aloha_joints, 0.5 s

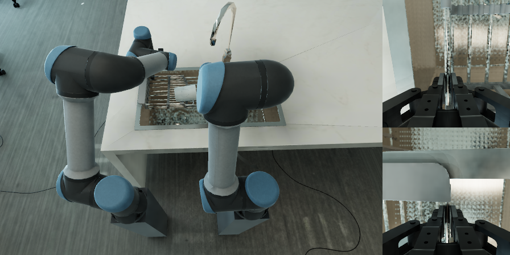R joints -177 -67 124 -154 -90 93, 503 -94 -4, 13 0 -99, -99 1 -13, 7. L joints -196 -51 88 -128 -90 75, 692 192 8, 1 0 -100, -100 1 -1, 7. Camera -192 -20 989, 49 0 -87, -3 -100 -2
[-3.423, -0.887, 1.545, -2.239, -1.567, 1.306, 0.08, -3.093, -1.174, 2.167, -2.690, -1.578, 1.627, 0.08]

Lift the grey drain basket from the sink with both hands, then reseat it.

[-3.424, -0.872, 1.551, -2.251, -1.569, 1.306, 0.00, -3.092, -1.161, 2.173, -2.703, -1.577, 1.628, 0.00]
